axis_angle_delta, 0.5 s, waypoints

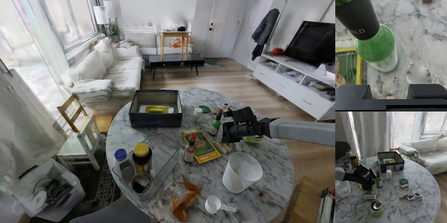R 501 -115 25, 59 -19 -78, -42 -90 -10, 13. Camera 358 433 589, 58 -53 -62, -65 -76 3

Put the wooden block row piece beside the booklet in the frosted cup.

position: -3.3 3.6 15.7; rotation: -0.76 0.61 0.23 1.9; gripper: 0.0
